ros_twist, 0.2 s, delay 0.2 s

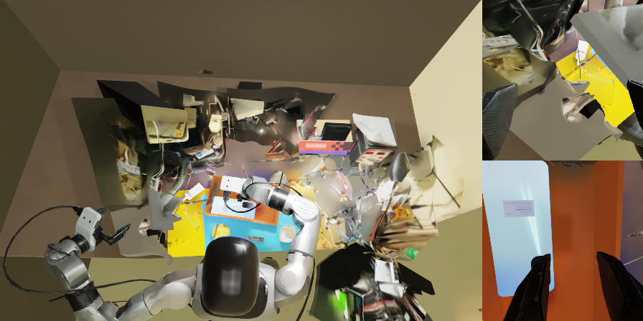R 317 6 81, 19 31 -93, 98 -14 15, 35. L 160 348 261, 70 -42 -58, -48 -88 5, 82. Camera -12 -14 1113, 40 2 -92, 5 -100 0

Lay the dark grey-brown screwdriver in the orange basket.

right_twist: {linear: {x: -0.053, y: -0.027, z: 0.001}, angular: {x: -0.02, y: 0.08, z: 0.00}}
right_gripper: {position: 0.035}
left_twist: {linear: {x: 0.000, y: 0.000, z: 0.000}, angular: {x: 0.00, y: 0.00, z: 0.00}}
left_gripper: {position: 0.082}
